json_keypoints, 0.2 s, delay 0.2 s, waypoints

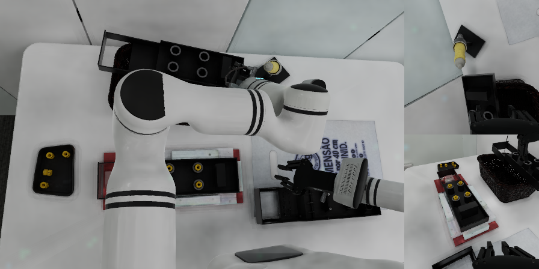R 215 -100 109, 27 65 -71, 92 -39 0, 15. L 417 43 203, 49 9 -87, -84 32 -44, 49. Camera 148 208 858, 22 -14 -97, -4 -99 14
{"right": {"points": [182.8, -178.3, 193.8, 199.0, -93.5, 108.6, 231.7, -107.3, 108.4]}, "left": {"points": [358.7, 32.9, 307.2, 388.4, 54.3, 187.8, 446.3, 32.4, 218.3]}}

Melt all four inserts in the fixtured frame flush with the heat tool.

{"right": {"points": [182.7, -178.1, 193.8, 198.4, -93.2, 108.5, 232.0, -107.3, 108.4]}, "left": {"points": [366.0, 3.7, 308.5, 416.6, 26.4, 196.4, 465.1, -8.5, 233.3]}}
